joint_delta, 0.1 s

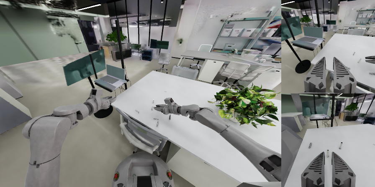R joints -53 -50 -15 -113 37 -34 17, 572 -138 80, 63 53 -56, 65 -76 0, 30. L joints 65 14 -17 -154 -15 77 -18, 531 234 246, 85 -23 -47, -25 -97 0, 33. Base. Camera 53 25 666, 78 -2 -62, -2 -100 0

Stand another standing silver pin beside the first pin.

R495499501498499504500501 L500500500500500500500499
